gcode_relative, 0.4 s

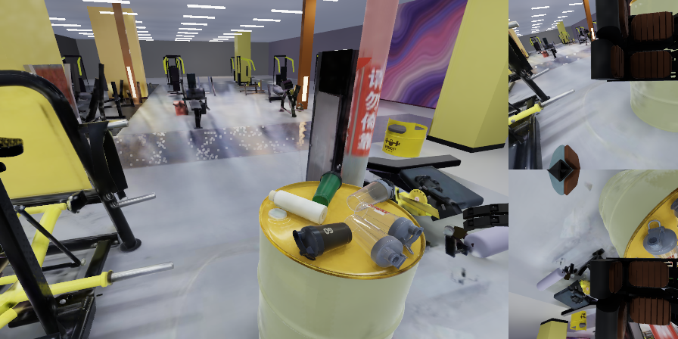R 477 -621 184, 32 -49 -81, -84 -54 0, 144, tips -79 -43 124, -125 -204 92, -100 -216 87, -14 -82 62, 5 -92 52. L 362 367 -179, 83 32 -46, 31 -95 -9, 147, tips -81 47 121, -118 210 87, -92 222 82, -12 83 61, 8 92 53. Base. Head 0 24. Camera 49 -2 544, 91 0 -41, 0 -100 0

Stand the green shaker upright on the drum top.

T1 G91 G1 X0.0 Y0.0 Z0.0 A0.0 B0.0 C0.0 S144.7
M100 (base) 20.1 -2.2 1.6
